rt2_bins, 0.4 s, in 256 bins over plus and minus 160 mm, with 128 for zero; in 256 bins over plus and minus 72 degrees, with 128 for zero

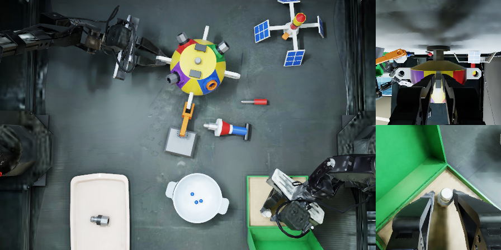R -156 -188 34, -55 53 -64, 69 72 1, 23. L 227 78 62, -22 -93 -29, 97 -23 0, 8. Camera -2 2 907, 8 1 -100, 0 -100 -1

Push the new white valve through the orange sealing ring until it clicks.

0 129 128 129 128 128 128 255 128 128 128 128 128 128 255
